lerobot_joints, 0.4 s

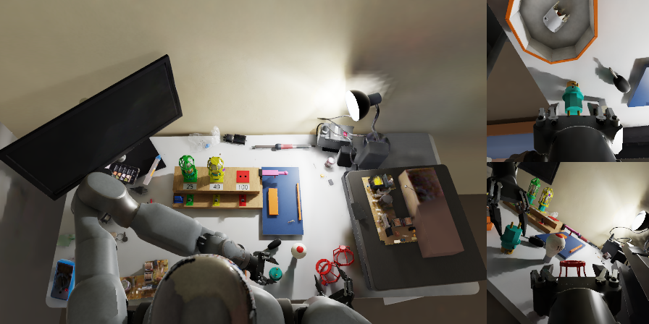R joints 37 -31 -155 102 -11 42 44, 179 -345 78, 93 30 -23, 38 -80 46, 79. L joints -4 -70 93 -114 117 -22 10, 178 -179 56, -11 -65 -75, 98 -18 1, 58. Camera -20 -39 1305, 44 -3 -90, -2 -100 2
{"right_j1.pos": 36.6, "right_j2.pos": -30.7, "right_j3.pos": -154.5, "right_j4.pos": 101.5, "right_j5.pos": -11.2, "right_j6.pos": 42.2, "right_j7.pos": 44.0, "right_grip.pos": 77, "left_j1.pos": -4.2, "left_j2.pos": -69.5, "left_j3.pos": 93.2, "left_j4.pos": -114.2, "left_j5.pos": 117.2, "left_j6.pos": -21.9, "left_j7.pos": 10.0, "left_grip.pos": 57}

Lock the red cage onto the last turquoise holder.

{"right_j1.pos": 38.2, "right_j2.pos": -33.8, "right_j3.pos": -152.9, "right_j4.pos": 101.8, "right_j5.pos": -9.9, "right_j6.pos": 41.4, "right_j7.pos": 39.0, "right_grip.pos": 78, "left_j1.pos": -3.9, "left_j2.pos": -69.9, "left_j3.pos": 93.2, "left_j4.pos": -113.7, "left_j5.pos": 117.3, "left_j6.pos": -21.8, "left_j7.pos": 10.1, "left_grip.pos": 57}
